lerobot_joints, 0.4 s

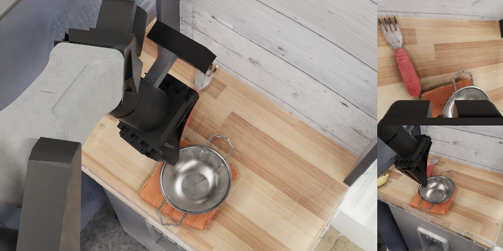R joints 28 94 54 -43 30 30, 256 62 39, 33 -40 -86, -14 -92 37, 3. Camera 68 -111 763, 31 23 -92, 60 -80 0
{"j1.pos": 28.3, "j2.pos": 94.1, "j3.pos": 54.0, "j4.pos": -43.0, "j5.pos": 30.4, "j6.pos": 30.4, "grip.pos": 4}

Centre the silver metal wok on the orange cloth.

{"j1.pos": 29.6, "j2.pos": 93.7, "j3.pos": 53.5, "j4.pos": -43.0, "j5.pos": 32.0, "j6.pos": 31.6, "grip.pos": 0}
